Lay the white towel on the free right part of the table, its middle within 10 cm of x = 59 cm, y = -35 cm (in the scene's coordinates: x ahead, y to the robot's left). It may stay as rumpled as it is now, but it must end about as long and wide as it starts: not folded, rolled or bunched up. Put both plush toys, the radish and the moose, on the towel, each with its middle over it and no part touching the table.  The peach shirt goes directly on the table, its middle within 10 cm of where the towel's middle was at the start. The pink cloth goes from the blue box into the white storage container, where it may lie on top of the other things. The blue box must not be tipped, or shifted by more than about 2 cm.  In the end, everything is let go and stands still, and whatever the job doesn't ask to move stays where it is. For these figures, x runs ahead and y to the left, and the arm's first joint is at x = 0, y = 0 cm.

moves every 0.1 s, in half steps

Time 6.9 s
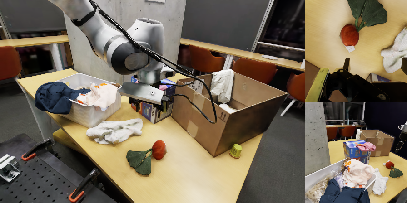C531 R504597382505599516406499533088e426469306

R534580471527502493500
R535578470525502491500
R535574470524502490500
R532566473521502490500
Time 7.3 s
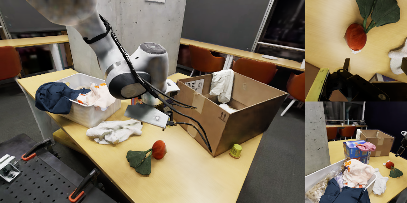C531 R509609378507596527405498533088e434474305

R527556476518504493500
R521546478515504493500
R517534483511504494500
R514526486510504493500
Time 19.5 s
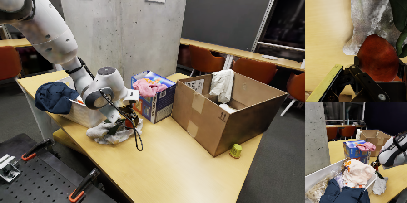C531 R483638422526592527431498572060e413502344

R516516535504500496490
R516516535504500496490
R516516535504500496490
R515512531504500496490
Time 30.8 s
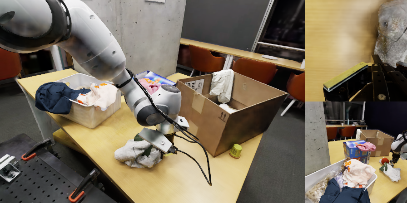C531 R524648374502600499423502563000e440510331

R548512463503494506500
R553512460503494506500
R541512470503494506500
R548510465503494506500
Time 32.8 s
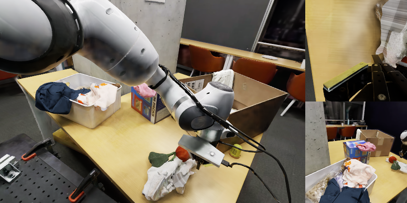C531 R555630352503600499421503561000e452511317

R439368502503474508500
R425370502500464508500
R418360504502456507500
R411346508502452507500
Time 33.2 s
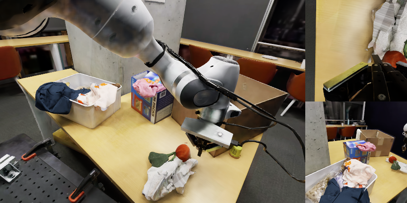C531 R552612353503600499413503549000e447498315

R422380505502462507500
R427400504502468507500
R432418501502470507500
R443448501502476507500
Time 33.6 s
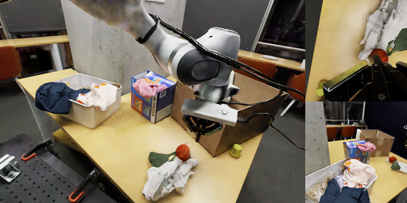C531 R546597353502600499407503537000e442487312

R451466502503484506500
R458482503503488506500
R463490503503490506500
R468492508503490506500
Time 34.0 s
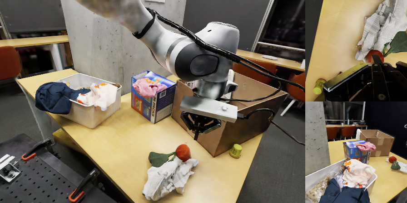C531 R544596353502600498406502534000e440484311

R470490507504492504500
R475488509504494504500
R479488507504496504500
R487492504
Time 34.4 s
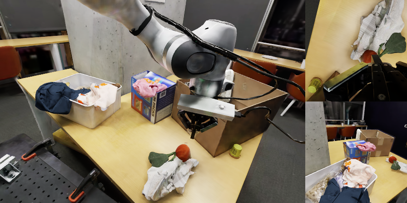C531 R541594353500600499405500531000e439482311

R494496503
hold
R503504503
R504506504
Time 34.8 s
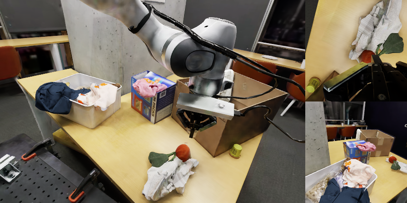C531 R540593353499600500405500530000e438481310

R506504503
R506504503
R507504501
R506504500
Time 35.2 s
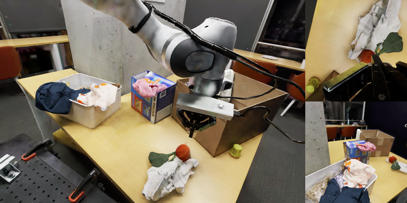C531 R540594354499600500405499531000e438481310

R506504500
R506504500
R507504501
R506502503
R506502503
R504500504
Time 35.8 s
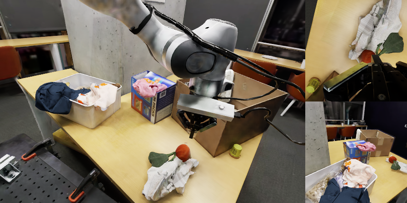C531 R540594354499600500405499531000e439482310

R503500503
hold
hold
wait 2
R504508482504506507500
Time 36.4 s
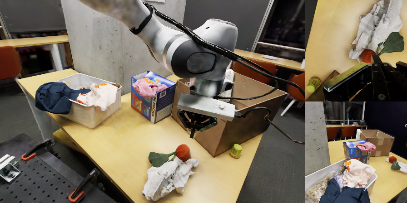C531 R541594354499600500405499531000e439482310

R509518465507512515500
R515524450510516521500
R520528447512516522500
R519526454512514520500
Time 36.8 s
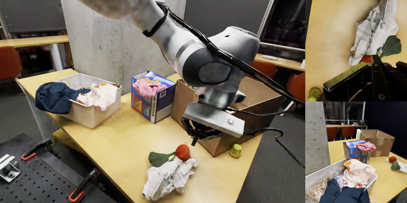C531 R542597346489599506408487538000e443485307

R517522469510512515500
R511518480507510513500
R508514489504508510500
R507510490503506508500
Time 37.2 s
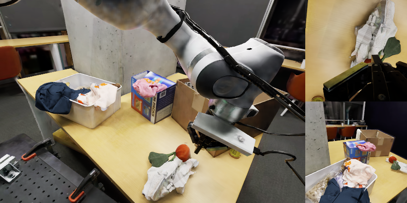C531 R543600342482598511412479542000e448488304

R507510490504506507500
R507510487504506507500
R507510484504506507500
R507508487503504506500
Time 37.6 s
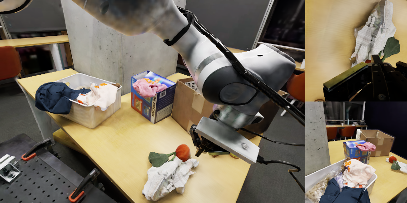C531 R544601340479597514414475544000e450490303

R506506491
R504504499
hold
hold
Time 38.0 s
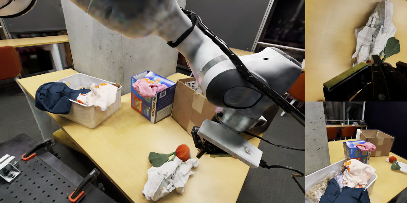C531 R545601339478596515414474545000e451491302

hold
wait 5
R482512505494506497500
R463524509491512494500
R441540515490518490500
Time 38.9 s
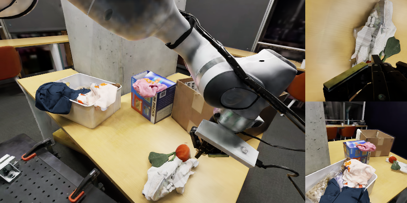C531 R543604341479597514415474546000e450491303

R422550517487522487500
R412544513486524486500
R405536508486526483500
R404532504486526483500
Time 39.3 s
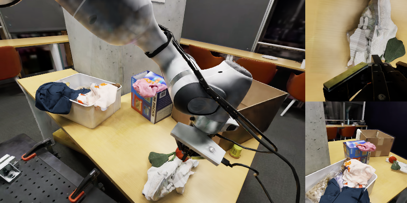C531 R534614346485598510419482556000e445488308

R398530501486528483500
R421516493490522487500
R424520493488522486500
R426524493490524485500
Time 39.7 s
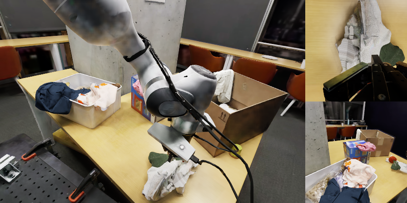C531 R524620348491599506424489565000e440484313

R418534496487526482500
R433522494490520487500
R442534494491514489500
R456544491494512489500
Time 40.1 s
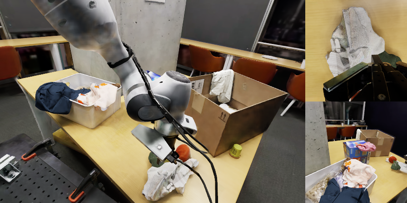C531 R515627350496600502430495571000e436484317

R462562488494512489500
R472576489497510492500
R480580492497508494500
R490574493500506494500
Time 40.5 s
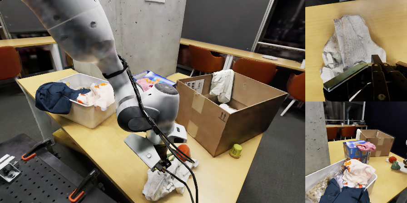C531 R511637349497600500432498573000e436488320

R499560496500504494500
R506544500500504494500
R509532503
R509526503503502494500
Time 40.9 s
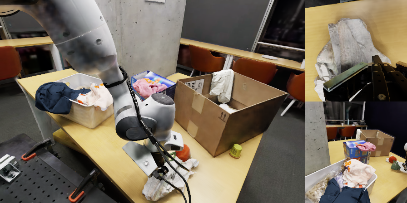C531 R510645349498600499432500573000e439493322

R509522503504502496500
R507520501504502496500
R506520500
R506520500
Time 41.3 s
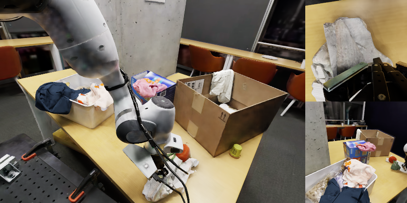C531 R510647349498600499433499574000e440495323

R506522500
R506520500
R506518500
R504516499
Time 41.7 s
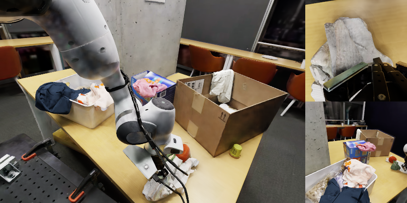C531 R510648349498600500433499574000e440496323

R504514499
R504514499
R504512499
R504512499
R504512499
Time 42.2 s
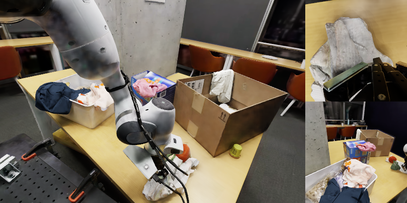C531 R511648349498600500433499574000e440496323

R504514499
R503512497
R500512497
R500512497
R500512497
R500512497
R500512497
R500512497
R490512504500504497500
R482512513500508497500
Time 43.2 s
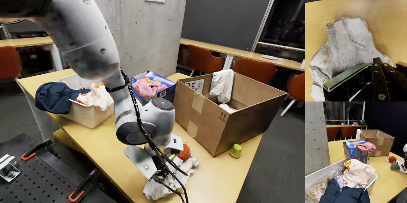C531 R511648349499600500433499574000e440496323

R473512522500510497500
R465512527500512497500
R458514532499512499500
R452514532499514499500
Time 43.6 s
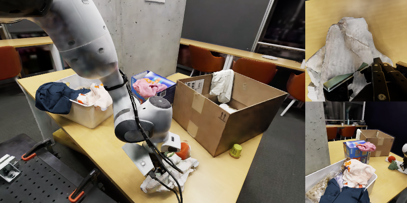C531 R509648353499600501437498578000e439496324

R449514529497514497500
R448514525496514499500
R455514512496510499500
R456514508496510499500
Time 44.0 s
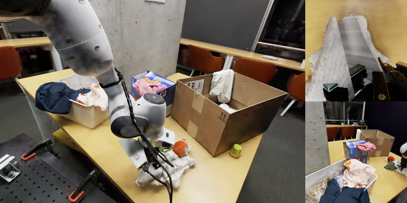C531 R505648359500600502441498581000e437496326

R458514503496510499500
R458514503494510500500
R460512498496506501500
R459512499496506501500
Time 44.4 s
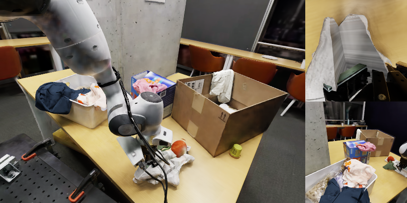C531 R504649361500600502443498582000e436496327

R459514496496506501500
R456512499494508500500
R455512501494508500500
R458512498494506500500
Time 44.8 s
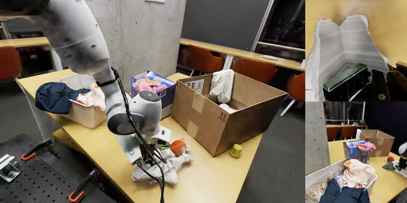C531 R502649363500600502445498584000e435496328

R462512493494504500500
R466512489494504500500
R470512485494504500500
R470512485
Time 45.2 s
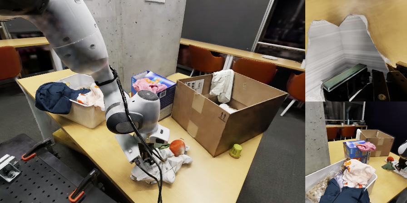C531 R501649364500600502446498584000e434496329

R471512483
R471512483
R471512483
R471512483
R480506483
R490500482
R497494483
R505488483
R508468483
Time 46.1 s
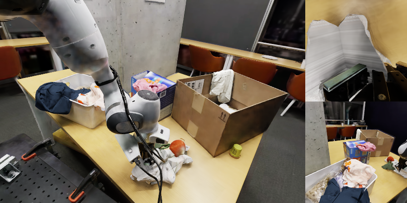C531 R502648363500600502446498584000e434495329

R507448484
R505410489
R500376492
R506346494496496501500
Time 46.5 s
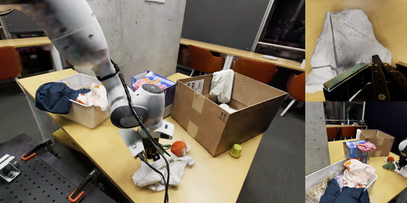C531 R506640364501600502446499584000e432492327

R507330490496492501500
R518328481497486503500
R527334476496480501500
R536342474494474503500
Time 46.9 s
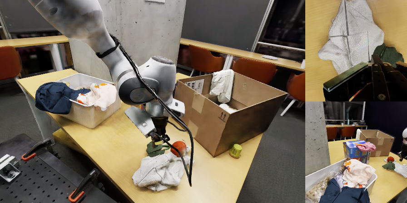C531 R512618365501600502441499581000e428481322

R545350477494470503500
R549358481496470501500
R553364482496470501500
R545384480496474501500
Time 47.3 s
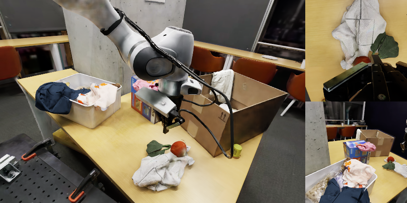C531 R521598365501600502431499572000e427475316

R536402480496476501500
R518436481496484501500
R505462483496488501500
R494480483496492501500
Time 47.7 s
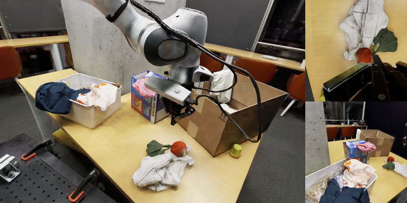C531 R526590364501600503426499567000e427474314

R491488483494494503500
R491488483496496501500
R491488483494496500500
R494488486
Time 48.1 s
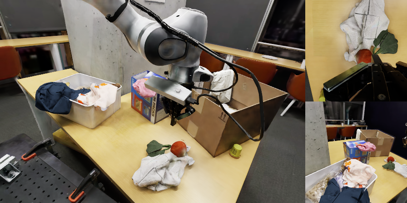C531 R525590363500600501425500566000e427474313

R493488490
R493490493
R494494494
R494498494
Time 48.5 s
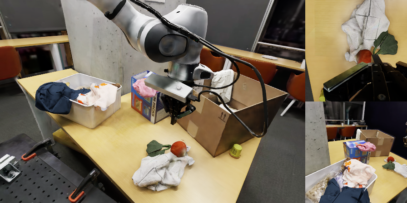C531 R525588363500600500424500565000e427473313

R496502496
R497504497
hold
hold
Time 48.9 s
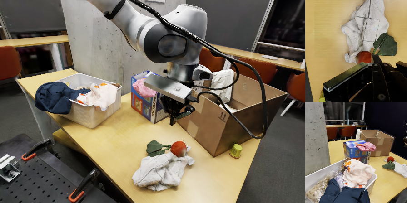C531 R524588362500600500424500565000e427473312

hold
hold
hold
hold
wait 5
